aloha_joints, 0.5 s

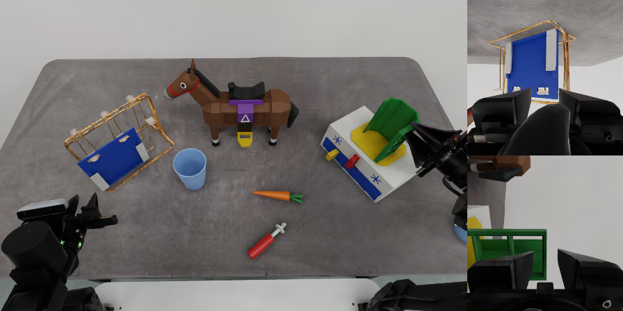R joints -41 85 32 52 -73 89, 342 -381 224, 85 52 0, 0 0 100, 29. L joints 8 11 12 -23 1 0, 228 328 140, 91 11 -40, -12 99 0, 35. Camera -5 8 695, 52 -1 -85, -1 -100 0
[0.140, 0.191, 0.214, -0.403, 0.023, -0.001, 0.39, -0.724, 1.477, 0.563, 0.915, -1.273, 1.558, 0.33]

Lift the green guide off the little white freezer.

[0.140, 0.191, 0.214, -0.403, 0.023, -0.001, 0.38, -0.708, 1.485, 0.566, 0.921, -1.245, 1.558, 0.00]
